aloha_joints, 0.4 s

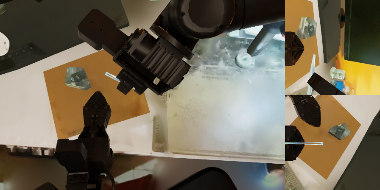R joints -79 -42 90 -113 -138 40 -65, 404 -58 82, 24 13 -96, 48 -88 0, 4. L joints -65 44 -129 -113 61 -34 56, 413 15 39, 83 -44 -35, -43 -90 11, 0. Camera 174 23 750, 27 -14 -95, -46 -89 0
[-1.140, 0.766, -2.250, -1.968, 1.060, -0.595, 0.976, 0.00, -1.383, -0.735, 1.566, -1.964, -2.403, 0.704, -1.131, 0.04]

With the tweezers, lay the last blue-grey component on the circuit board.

[-1.140, 0.766, -2.250, -1.968, 1.060, -0.595, 0.976, 0.00, -1.384, -0.590, 1.566, -1.850, -2.470, 0.589, -1.221, 0.00]
